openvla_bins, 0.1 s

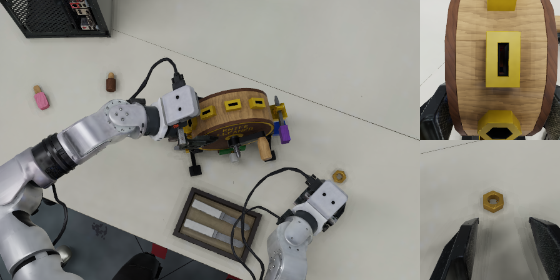R 239 103 928, 61 -43 67, 71 67 -22, 44. L -2 -33 837, 84 -2 54, 20 94 -29, 62. Camera 942, 0 -30 -95

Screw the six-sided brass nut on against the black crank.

128 128 128 128 128 128 140 128 128 128 128 128 128 67
